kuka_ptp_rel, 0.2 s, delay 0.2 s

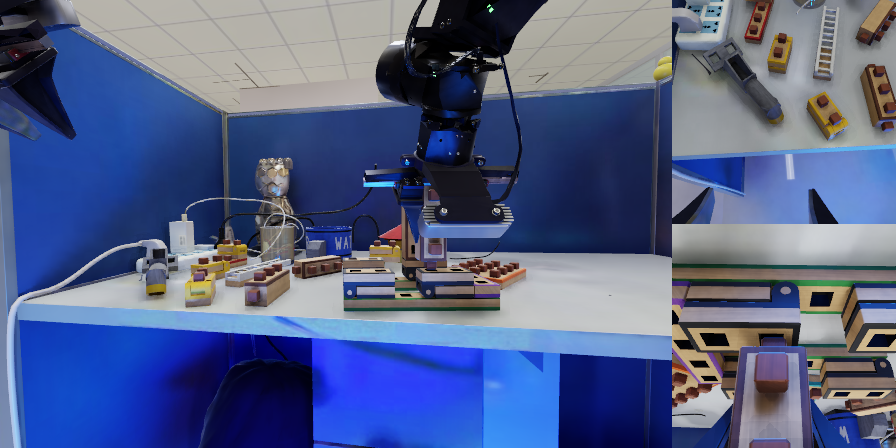R joints 35 89 60 -33 19 -150, 337 -138 97, 51 -1 -86, 0 100 -1, 31. L joints -2 44 45 -40 8 8, 263 275 212, 75 -17 -64, -22 -98 0, 45. Camera -54 -23 124, 100 1 -4, 1 -100 -1

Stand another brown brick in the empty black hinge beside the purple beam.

R: PTP_REL {A1 -0.33, A2 -0.43, A3 -0.33, A4 0.44, A5 -0.18, A6 -0.30}
R: GRIP(17.7)
L: GRIP(45.8)
